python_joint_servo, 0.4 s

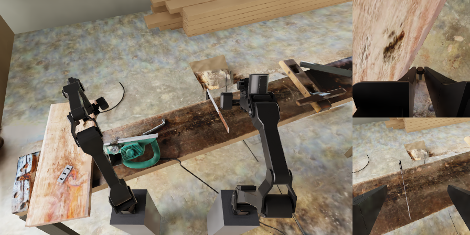R joints 0 71 74 -44 -1 0, 354 -227 277, 75 2 -66, 2 -100 -1, 86. L joints 29 125 107 -65 0 -9, 394 448 69, 10 5 -99, 61 -79 2, 9. Camera -183 3 947, 55 3 -83, 1 -100 -3
right.servo_j([0.002, 1.236, 1.291, -0.773, -0.020, -0.003])
right.gripper.move(0.086)
left.servo_j([0.507, 2.189, 1.870, -1.140, 0.002, -0.150])
left.gripper.move(0.009)

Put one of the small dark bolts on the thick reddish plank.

left.servo_j([0.690, 2.173, 1.836, -1.113, 0.001, -0.027])
left.gripper.move(0.000)
